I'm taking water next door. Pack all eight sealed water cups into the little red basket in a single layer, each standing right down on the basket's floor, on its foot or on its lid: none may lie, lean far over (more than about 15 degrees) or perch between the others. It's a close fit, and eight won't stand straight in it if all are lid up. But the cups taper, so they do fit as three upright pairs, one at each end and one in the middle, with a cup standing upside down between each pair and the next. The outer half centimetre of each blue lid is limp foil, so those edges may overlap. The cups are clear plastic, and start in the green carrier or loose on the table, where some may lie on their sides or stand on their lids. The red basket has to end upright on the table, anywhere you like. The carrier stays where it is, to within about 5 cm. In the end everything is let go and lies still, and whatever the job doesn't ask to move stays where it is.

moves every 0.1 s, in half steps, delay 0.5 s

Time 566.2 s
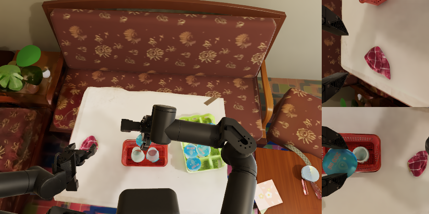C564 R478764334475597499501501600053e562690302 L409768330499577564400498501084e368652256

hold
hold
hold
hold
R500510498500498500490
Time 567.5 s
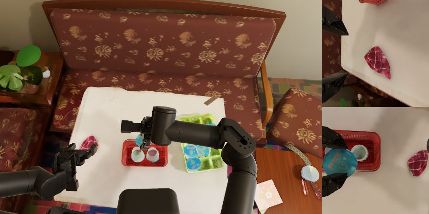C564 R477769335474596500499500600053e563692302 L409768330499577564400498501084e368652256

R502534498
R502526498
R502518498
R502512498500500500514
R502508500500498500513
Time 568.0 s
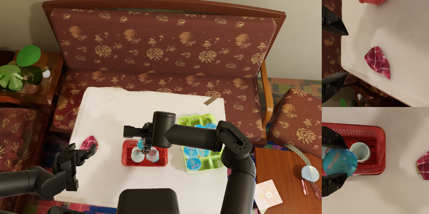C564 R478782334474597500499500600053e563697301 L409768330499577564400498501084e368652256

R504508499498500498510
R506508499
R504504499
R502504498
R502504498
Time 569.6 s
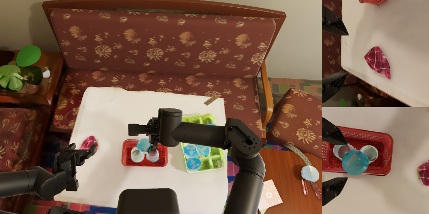C564 R486772335476597496487500599075e569687300 L409768330499577564400498501084e368652256

R560498517503480495500
R580498524503480493500
R548498515503490495500e526504485
R548498515503490495500e526508485
R556500514501480496500
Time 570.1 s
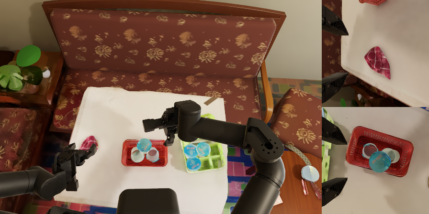C564 R502764341481598496471498596075e581676296 L409768330499577564400498501084e368652256

R575502522501480496500
R578502524503482495500
R578500524505482493500
R575498522503480493500
R575498522503480495500
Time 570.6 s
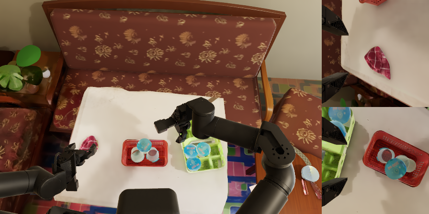C564 R516764344486599496455497589075e588675291 L409768330499577564400498501084e368652256

R578500524503480493500e519516484
R578500524503480493500e516518489
R572502523503480495500
R575500522503480495500
R575500520503480495500
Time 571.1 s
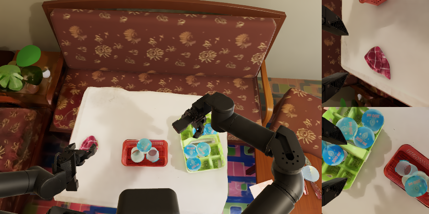C564 R534764349491600496438497578075e594676286 L409768330499577564400498501084e368652256

R573510519503482493500
R562516517503486493500
R549516513501488496500
R530510509500492498500
R517518505
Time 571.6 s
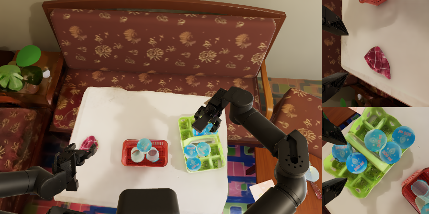C564 R552763355496600498423498564075e597678284 L409768330499577564400498501084e368652256

R509526502500498498500e496520503
R508528500e498522502
R504520501
R504516501500498500500
R504512501
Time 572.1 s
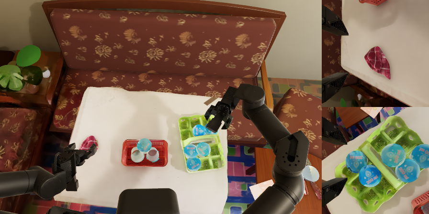C564 R564766358500600500416500555075e596680285 L409768330499577564400498501084e368652256

R502512500
R500512500
R500514500
R502512500
R502508500
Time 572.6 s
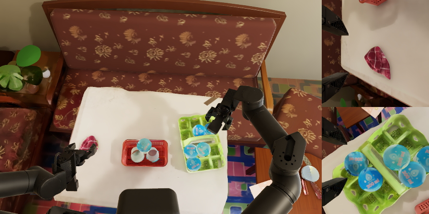C564 R566771359501600500415501553075e595683286 L409768330499577564400498501084e368652256

R502504500
hold
hold
hold
hold
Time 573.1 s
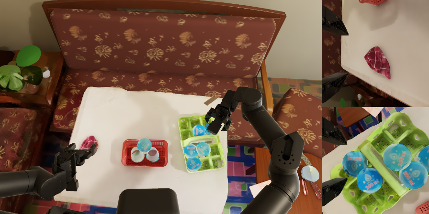C564 R565773359501600500415501553075e595684287 L409768330499577564400498501084e368652256

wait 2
R498506498
R494512499
R491532498
R491548498
R494548491
R496542489
R494526491
R495516493
R495506497500498500491
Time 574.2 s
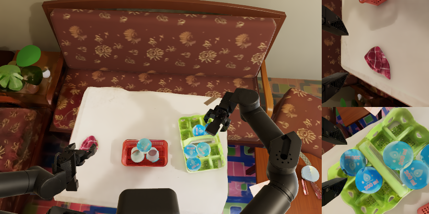C564 R565778359501600500415500553075e594685287 L409768330499577564400498501084e368652256

R497502496500498500491
R498500498500500500482
R500500500500500500482
R500498500500500500482
R500498498500500500482
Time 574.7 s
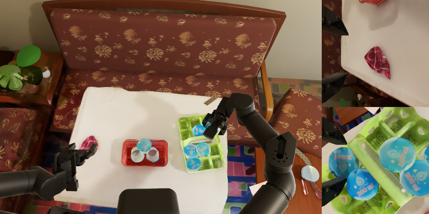C564 R564785357501600500415501553074e593689287 L409768330499577564400498501084e368652256

R500500498500500500482
R500500500500500500482
R500500500500500500482
R500500500500500500491
R500500500500500500491
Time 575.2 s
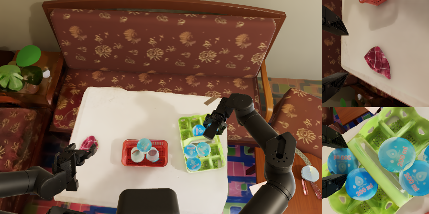C564 R564785357501600500415501553056e593689287 L409768330499577564400498501084e368652256

R500488500500500500491
R500476500
R500446500
R499420504
R498404509
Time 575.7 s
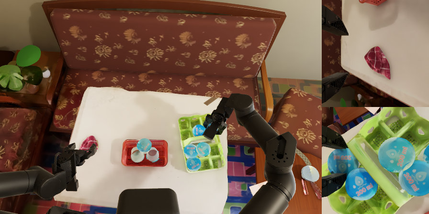C564 R564785357501600500415501553054e594688287 L409768330499577564400498501084e368652256

R496400509e515478485
R491400506e515482485
R480402504
R454412492
R430418487
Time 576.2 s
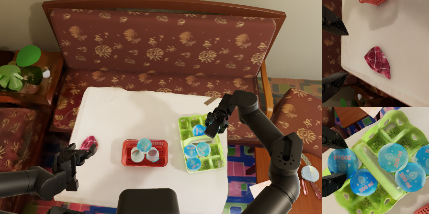C564 R564775356502600498415502553054e596685286 L409768330499577564400498501084e368652256

R421446478
R427470479
R427484477
R453488487
R453490487
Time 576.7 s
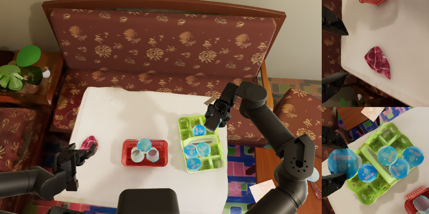C564 R558754355502600499416502554054e598679283 L409768330499577564400498501084e368652256

R442492482
R424492476
R453492487
R453498488
R440504485
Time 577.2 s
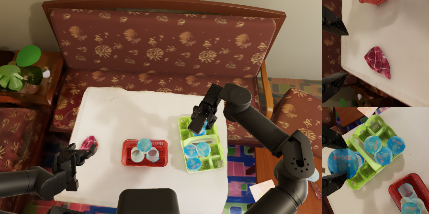C564 R543749350501600499416501553054e597676284 L409768330499577564400498501084e368652256

R424508476
R454504482
R456514484
R446526484
R434534476
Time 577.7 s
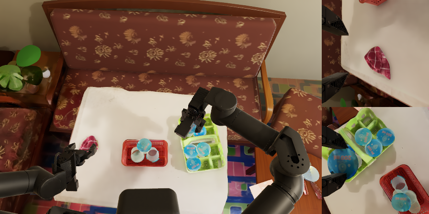C564 R530749346501600500416501554054e594675287 L409768330499577564400498501084e368652256

R460522483
R465522486
R463524489
R460526483
R467518488
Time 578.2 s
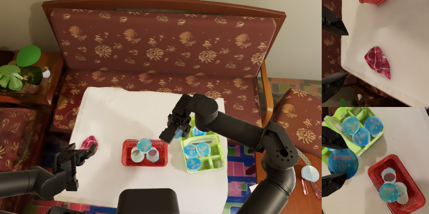C564 R516754341501600500416501554054e588676291 L409768330499577564400498501084e368652256

R474514491
R480510493
R485508495500502500490
R485506495
R487506494
